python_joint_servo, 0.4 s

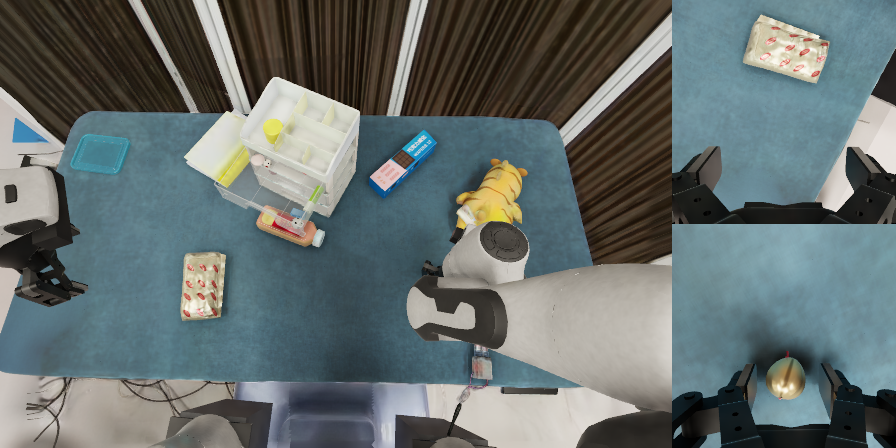R joints 1 9 2 -160 0 168 -20, 375 -230 22, 0 0 -100, -38 -92 0, 44. L joints 15 -43 9 -150 6 108 39, 298 395 337, 2 1 -100, -90 -44 -2, 85. Camera 186 -4 850, 37 4 -93, 8 -100 -1
right.servo_j([0.011, 0.154, 0.032, -2.784, -0.007, 2.931, -0.341])
right.gripper.move(0.044)
left.servo_j([0.270, -0.751, 0.152, -2.612, 0.112, 1.888, 0.684])
left.gripper.move(0.085)

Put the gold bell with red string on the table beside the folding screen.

right.servo_j([0.013, -0.099, 0.035, -2.805, 0.015, 2.700, -0.351])
